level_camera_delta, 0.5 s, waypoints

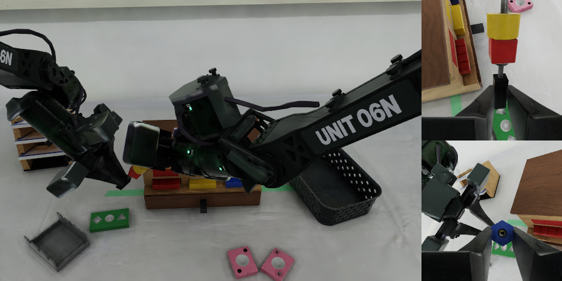R -89 369 428, -65 47 59, 74 55 37, 20. L -169 444 447, 63 76 -11, -17 0 -98, 12. Camera 561, 0 62 78, 100 0 0

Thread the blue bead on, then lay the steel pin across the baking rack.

R493509502500500501497 L500500500500500500488
